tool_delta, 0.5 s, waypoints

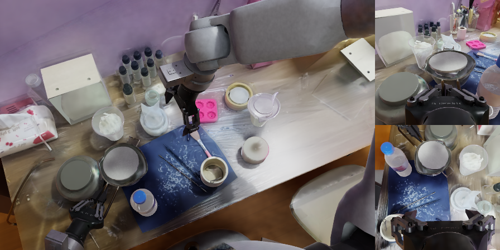R -34 804 336, -27 96 -13, -44 0 90, 102. L -227 902 170, 26 53 81, 95 0 -30, 7. Camera 999, 0 93 37, 100 0 0

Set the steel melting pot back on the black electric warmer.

R500500500500500500501 L548468429504500498493
